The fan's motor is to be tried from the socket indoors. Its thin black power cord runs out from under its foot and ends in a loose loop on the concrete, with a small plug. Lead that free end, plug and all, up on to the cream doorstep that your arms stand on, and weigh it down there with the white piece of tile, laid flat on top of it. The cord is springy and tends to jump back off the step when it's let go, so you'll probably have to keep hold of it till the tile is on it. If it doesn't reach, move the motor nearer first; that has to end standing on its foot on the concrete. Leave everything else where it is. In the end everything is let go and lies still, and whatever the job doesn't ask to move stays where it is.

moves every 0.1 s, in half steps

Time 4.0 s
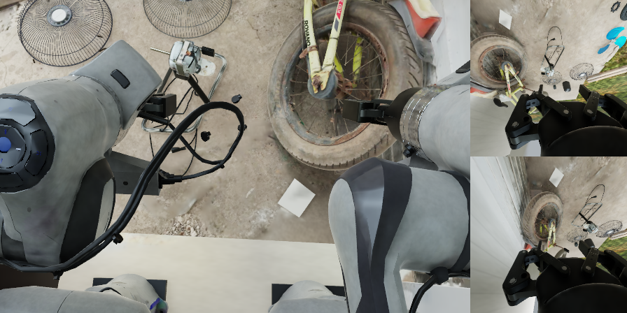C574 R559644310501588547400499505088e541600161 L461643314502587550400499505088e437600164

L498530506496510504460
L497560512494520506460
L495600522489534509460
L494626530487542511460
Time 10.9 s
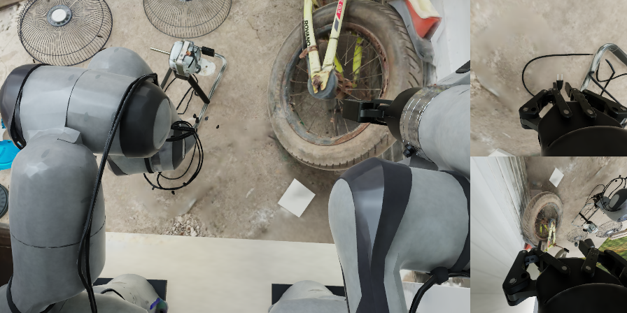C574 R559644310501588547400499505088e541600161 L456786335500600500480500598026e452619298

L498502500500498500474
L498504500500498500474
L498504500500498500474
L500506496500498500490
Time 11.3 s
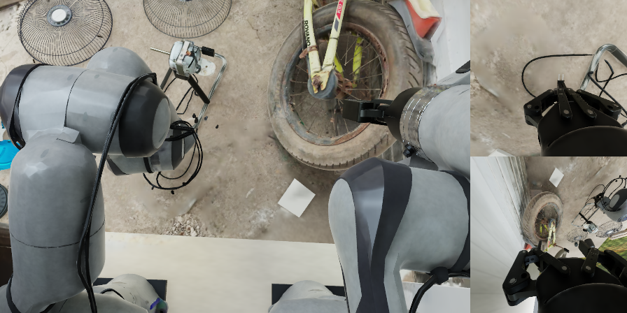C574 R559644310501588547400499505088e541600161 L455786336500600500480500598004e452619298

L500506496
L502506496
L502506496
L502506496
L502506496
L500506496
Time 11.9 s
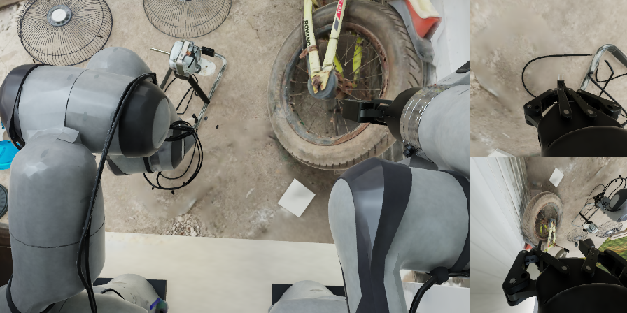C574 R559644310501588547400499505088e541600161 L455786336500600500480500598004e452619298

L500506496
L500506496
R482526507496508504460 L498484494
R463554516491516510460 L497464490
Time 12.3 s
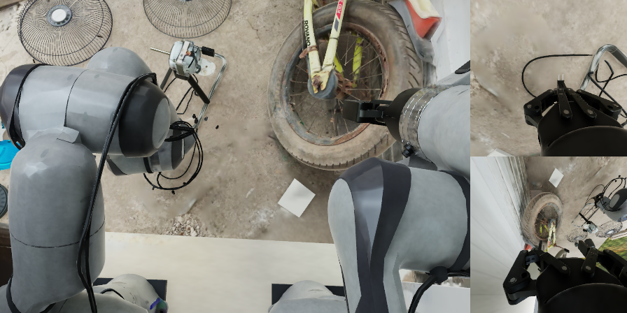C574 R559644310501588547400498505086e541600161 L455786336500600501479499598004e452619298

R438588528487526513460 L495434486
R416610539483532519465 L491406479
R405624545481536521481 L490382465496500500496
R403628546479536523490 L487368451
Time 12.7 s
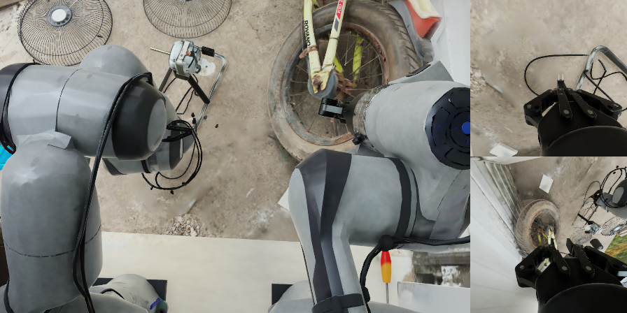C574 R549661314501592540403491522035e540592170 L455779335501600502479498598004e451613295

R403628548479538523500 L484370429486496495496
R403628548479538523500 L481376411482494491496
R403628548479538525500 L482388399479494487496
R403628546479538525500 L482396393479494485496
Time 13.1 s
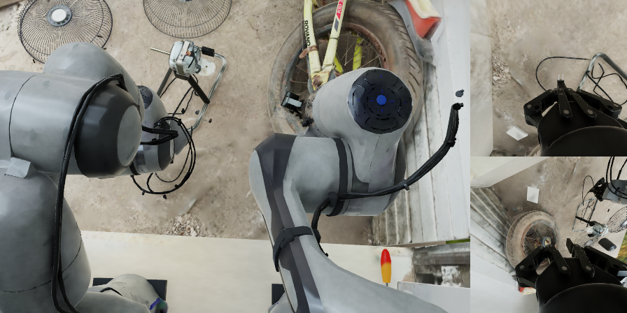C574 R537678319498595532409485539035e539582185 L454767327504600496477505597004e447601287

R401626548477538525500 L484402389479496485496
R399624552477538525500 L484404389479498487496
R397624556477538525500 L486404391479498487496
R394626558479538525500 L488404391481498487496
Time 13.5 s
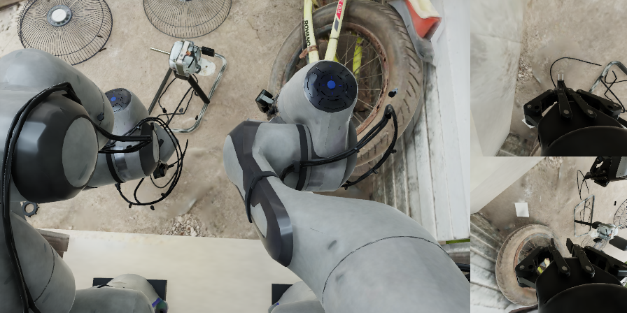C574 R523699324493597522421481559035e539574212 L452757311512598484473518595004e439590276

R395628556479540525500 L490404393481498485496
R393630556478540527500 L490404393483496485496
R393630556476540527500 L490404393483496485496
R393630556476540527500 L490406395485496483496
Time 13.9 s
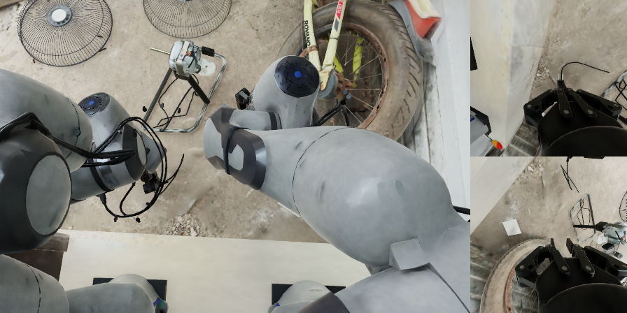C574 R510717330485598513436480574035e538575240 L450747297518595474472530591004e437582263

R393630556479540525500 L492406395485496483496
R393632556479542525500 L494408397485496483496
R391632556479542525500 L497414408487496483496
R391632554479542525500 L499420418491496485496
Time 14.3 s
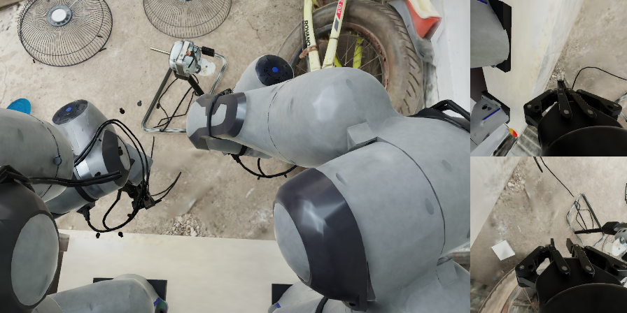C574 R497736336477597506454483587035e536586265 L449738283524591465471541587004e438576249

R389628556481542525500 L502432436495496486496
R389628554481544523500 L505442450499498486496
R385624553483544511500 L508456468501498488496
R383624551486544499500 L509466480503500490496
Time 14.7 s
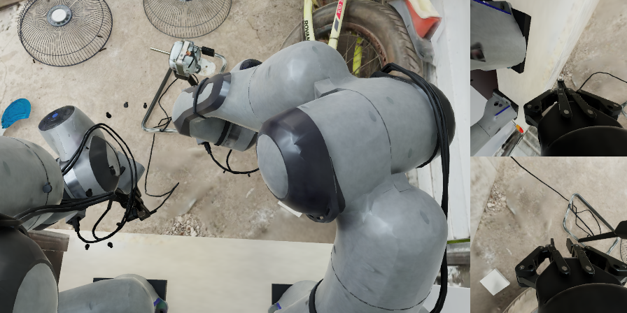C574 R485753341469595502471489595035e534599282 L447733277526589462471545585004e440574240

R377620549491542489500 L511474489505500490496
R375616549493542484500 L512476493505500490496
R383602545495538484500 L512476493505500490496
R397592542495534486500 L512476495505500490496
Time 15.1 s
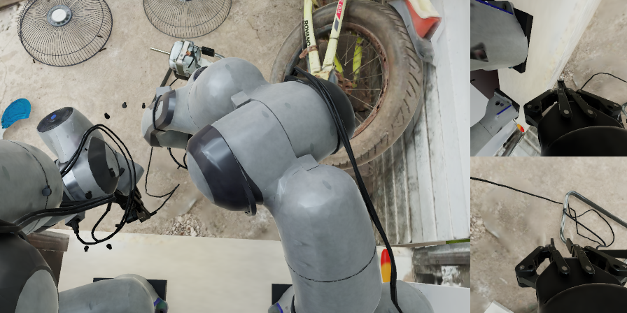C574 R466771346478598502492496600035e511617286 L448732276528588462471545584004e441574238

R424572538495526490500 L508478496504500492496
R446556535494522492500 L504482500504500494496
R472532530496514496500 L502488504
R487516523496510500500 L502492504
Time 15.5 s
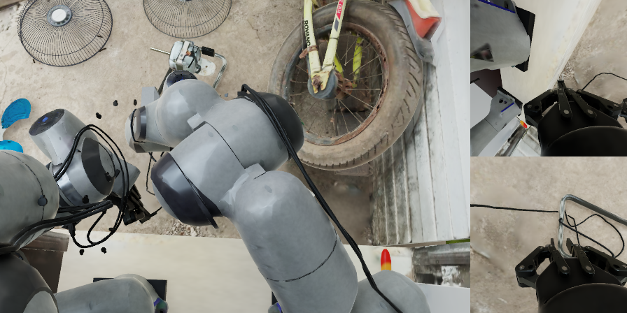C574 R458780349483599503501497600035e499626284 L448730275531588464472545585004e441573234

R493504516498506502500 L502498504
R495498510498506502500 L504502502
R494498506498506502500 L504504500
R494498504496504502500 L502504500
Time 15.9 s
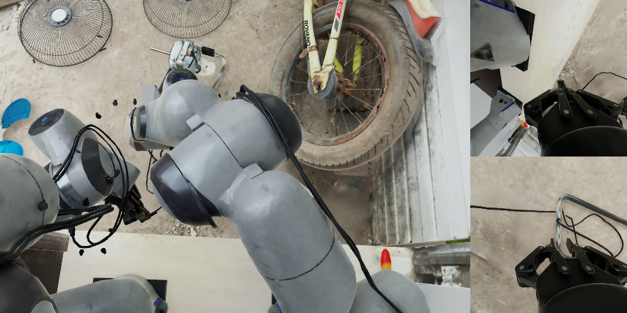C574 R458780350483599503502498600035e499627285 L449729276531588464473544585004e442573233

R494498502 L502504500
R496500502 L500504502
L500504502
L500504502
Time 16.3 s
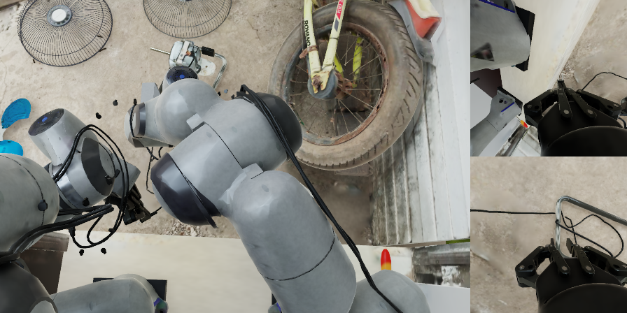C574 R458780351483598502503499600035e499628285 L449729276531588464473544585004e442573233

L500504500
L500504500
L500504500
L500504500
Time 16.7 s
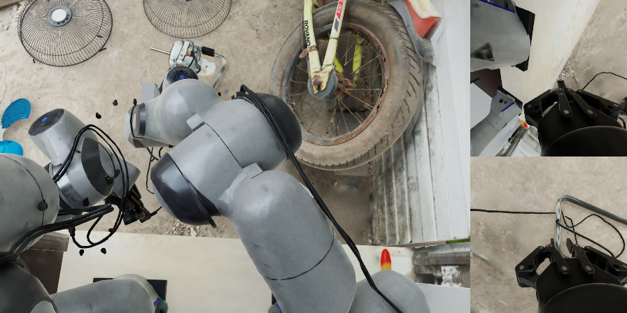C574 R458780350483598501503499600035e499628285 L449729276531588464473544585004e442573233

L500504500
L500504502
L500504502
L500502504
L500502506
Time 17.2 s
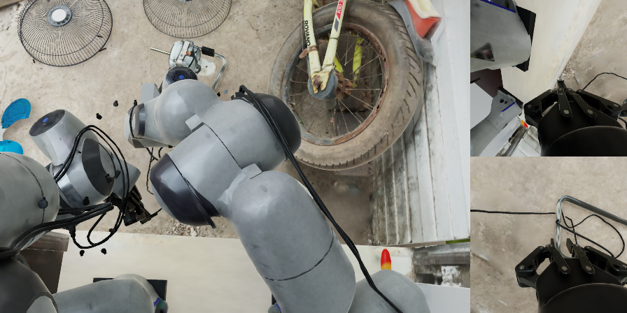C574 R457780350483599502503499600035e499628285 L449730275531588463473545585004e442573234

L500500508
L500500508
L500500506
L500500504
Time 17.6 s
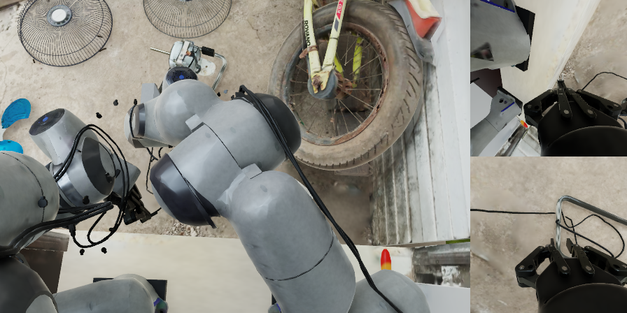C574 R458780350483599502503499600035e499628285 L449730276531588464473545585004e441573234

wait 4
R498504500
R496510500
R494516500
R492520500
R492522502
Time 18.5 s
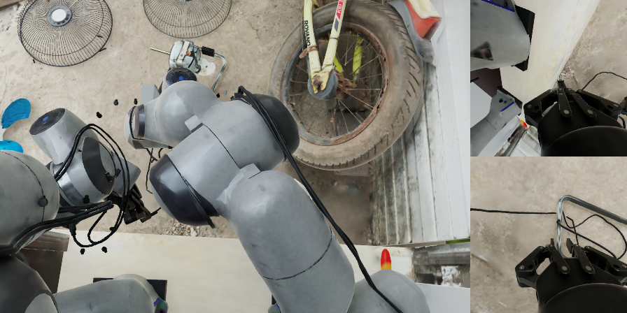C574 R457782350483599501503499600035e498629285 L449730276531588464472545585004e441573234

R490522501
R492518504
R494514504
R496512504
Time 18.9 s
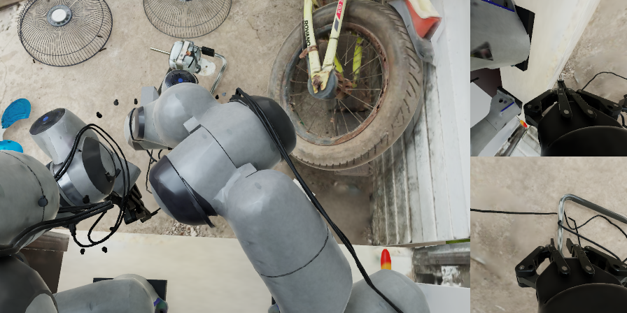C574 R457784350483599501503500600035e498631285 L449730276531588464472545585004e441573234

R496510504
R496510504
R496510504
R496510504
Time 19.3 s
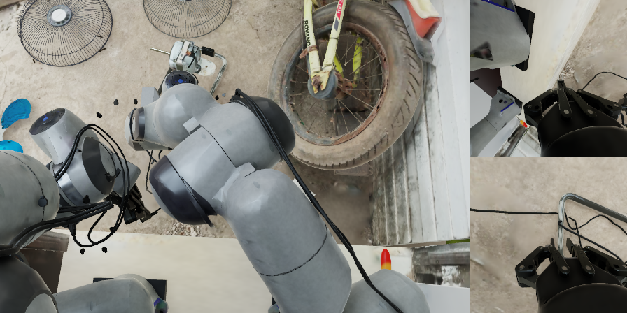C574 R457785350483599501503500600035e497632285 L449730276531588464472545585004e441573234

R496510504
R496510504
R496510504
R496510504
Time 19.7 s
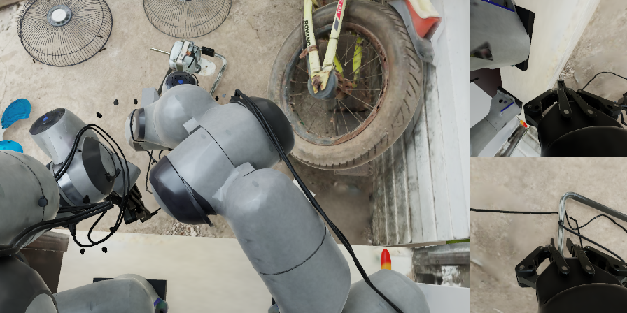C574 R457786350484599501503500600035e497633286 L449730276531588464472545585004e441573234

R496512504
R496512504
R496512504
R500500500500500500500
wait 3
R500500500500500500465
